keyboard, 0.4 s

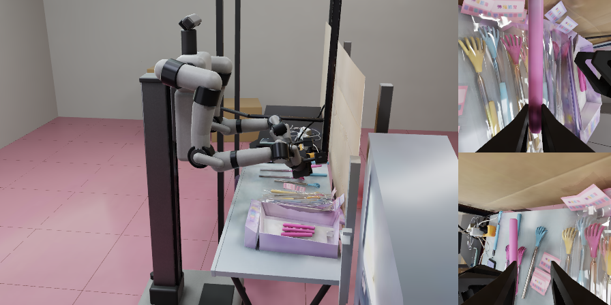R 314 680 1681, 56 48 67, 8 78 -62, 31. L 282 708 1772, 32 52 -79, -22 -77 -60, 11. Base. Camera 828, 0 34 94, 100 0 0

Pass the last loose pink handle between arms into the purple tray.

R> d1 w11 i2 q1 l1 L> a2 r4 s15 k2 x6
